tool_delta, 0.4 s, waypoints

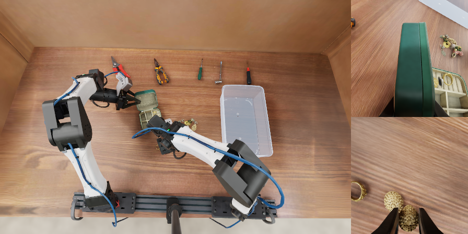R -20 829 200, -6 99 11, 94 1 35, 20. L -167 775 390, 88 46 8, 26 -35 -90, 23. Camera 857, 0 93 37, 100 0 0

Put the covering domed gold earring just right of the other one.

R492514510497502516497 L500500500500500500497
